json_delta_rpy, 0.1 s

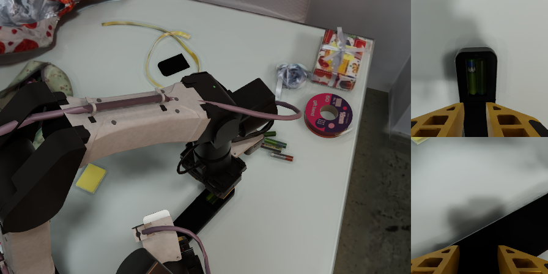R 136 19 26, 60 43 -68, 61 -79 4, 31. L 263 -36 68, 2 -4 -100, -42 -91 3, 17. Camera -76 -125 841, 47 15 -87, 30 -96 0

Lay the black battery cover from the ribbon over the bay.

{"right": {"grip": 0.32}, "left": {"position": {"x": 16.6, "y": 12.2, "z": -0.1}, "rotation": {"roll": -0.3, "pitch": -0.7, "yaw": 4.8}, "grip": 0.62}}
